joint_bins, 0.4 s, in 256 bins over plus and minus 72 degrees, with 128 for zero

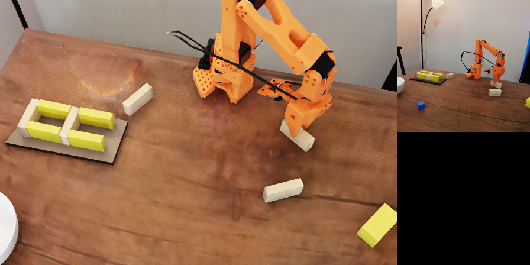R joints -66 -8 37 61 83, 64 151 30, 2 -3 -100, 82 -57 3, 22. Camera 529 74 700, -52 -11 -84, -21 98 0

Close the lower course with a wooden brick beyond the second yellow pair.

128 128 126 130 130 0
